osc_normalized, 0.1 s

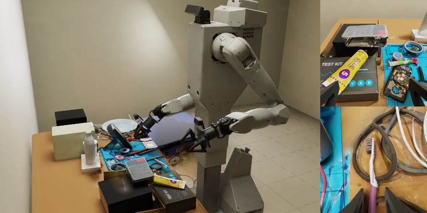R 474 -83 16, 75 3 -66, -10 -98 -15, 27. L 386 463 198, 95 -1 -33, 0 -100 1, 89. Camera 966 1697 884, -32 -88 -34, -94 34 0

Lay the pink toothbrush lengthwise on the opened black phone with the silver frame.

[0.014, 0.001, 0.013, 0.002, -0.013, -0.003, 0.41, 0.000, 0.000, 0.000, 0.000, 0.000, 0.000, -0.99]
